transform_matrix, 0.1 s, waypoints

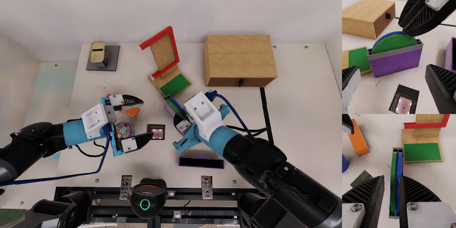R 268 -59 147, 54 46 -70, 63 -78 -2, 19. L 255 58 139, 30 -87 -40, -94 -33 0, 89. Camera 142 -26 585, 28 1 -96, 0 -100 -1
right matrix: 0.558 0.628 0.543 0.268 0.431 -0.778 0.457 -0.059 0.709 -0.021 -0.705 0.147; gripper: 0.019
left matrix: 0.130 -0.944 0.304 0.255 -0.377 -0.330 -0.865 0.058 0.917 -0.002 -0.399 0.139; gripper: 0.089

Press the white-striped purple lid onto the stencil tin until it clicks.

right matrix: 0.560 0.629 0.540 0.262 0.437 -0.777 0.453 -0.063 0.704 -0.018 -0.710 0.169; gripper: 0.020
left matrix: 0.130 -0.947 0.294 0.255 -0.375 -0.321 -0.870 0.057 0.918 0.003 -0.397 0.139; gripper: 0.090
